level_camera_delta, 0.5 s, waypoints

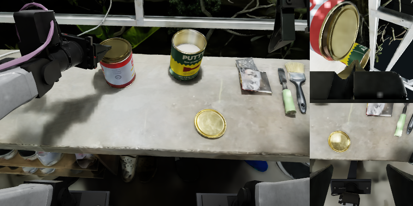R 272 274 288, 1 88 47, 100 -1 0, 87. L -142 397 407, 29 50 82, 13 -86 49, 0. Camera 586, -1 87 50, 100 1 0

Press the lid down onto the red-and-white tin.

R500500500 L497522533498481505500
